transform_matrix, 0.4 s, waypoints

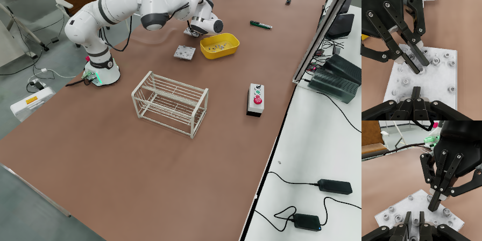R 249 123 56, -68 55 -49, 63 78 -1, 17. L 242 173 50, 7 -53 -85, -99 -14 0, 0. Camera 861 -1133 869, -30 51 -81, 87 50 -1
right matrix: -0.380 0.631 -0.676 0.249 0.317 0.775 0.546 0.123 0.869 -0.007 -0.494 0.056; gripper: 0.017
left matrix: 0.119 -0.990 0.072 0.242 -0.838 -0.139 -0.528 0.173 0.533 0.003 -0.846 0.050; gripper: 0.000

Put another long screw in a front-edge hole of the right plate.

right matrix: -0.180 0.734 -0.655 0.276 0.542 0.630 0.556 0.062 0.821 -0.255 -0.511 0.082
left matrix: 0.096 -0.995 0.021 0.257 -0.811 -0.090 -0.578 0.176 0.577 0.039 -0.816 0.069
